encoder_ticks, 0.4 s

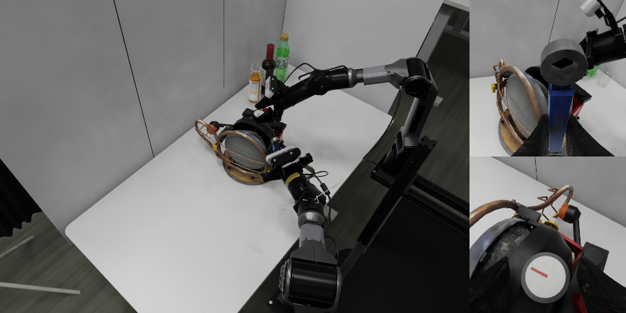R joints 30 99 -75 12 22 -16, 416 -32 229, 60 49 -63, 62 -79 -3, 61. L joints -60 61 -27 -64 -30 42, 251 86 266, 81 -51 -29, -46 -86 23, 15. Camera -79 637 1054, 41 -46 -79, -74 -67 0
2394,3179,1192,2184,2298,1862,61,1360,2740,1745,1319,1706,2529,15

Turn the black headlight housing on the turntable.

2478,3182,1191,1685,2328,2479,62,1360,2740,1745,1319,1706,2529,0
